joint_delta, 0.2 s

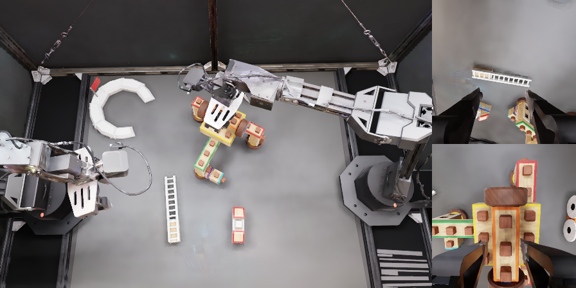R joints -22 23 -18 -1 78 10, 178 -22 160, 4 13 -99, 86 -50 -4, 40. L joints 1 -36 38 -7 73 -15, -23 256 204, -12 -27 -96, 95 24 -19, 55. Camera -146 0 925, 31 0 -95, -3 -100 -1

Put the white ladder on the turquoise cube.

R503467493499530503499 L519554488457484450501
